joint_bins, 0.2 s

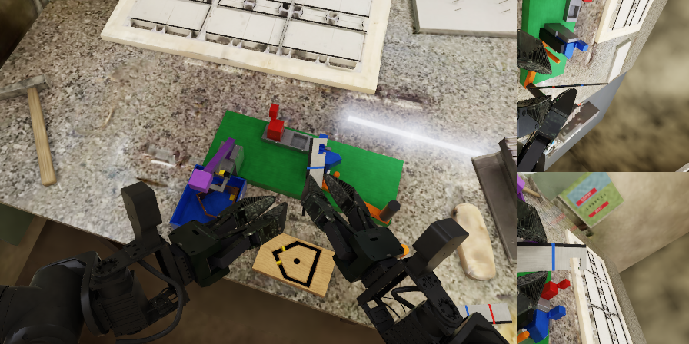R joints 5 -22 19 -134 -56 34 -12, 444 22 217, 74 65 -17, 49 -70 -52, 36. L joints -43 79 -92 -144 80 -28 24, 382 74 223, 77 -60 -23, -38 -72 59, 27. Camera 168 42 796, 41 12 -90, 27 -96 0

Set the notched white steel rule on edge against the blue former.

128 128 129 128 128 127 128 0 134 117 126 131 121 118 140 75
